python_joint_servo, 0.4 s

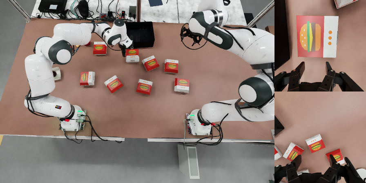R joints 6 -8 12 -117 2 110 47, 490 -353 348, 0 -2 -100, -48 -88 2, 78. L joints -13 40 -27 -95 24 130 35, 560 129 81, 1 -1 -100, -100 -10 -1, 59. Camera -143 -2 1133, 30 0 -95, 3 -100 1
right.servo_j([0.099, -0.134, 0.213, -2.046, 0.037, 1.923, 0.818])
right.gripper.move(0.078)
left.servo_j([-0.224, 0.699, -0.474, -1.659, 0.413, 2.276, 0.612])
left.gripper.move(0.059)

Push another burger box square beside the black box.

right.servo_j([0.137, -0.087, 0.278, -2.095, 0.041, 2.034, 1.010])
left.servo_j([-0.157, 0.585, -0.532, -1.777, 0.391, 2.258, 0.736])
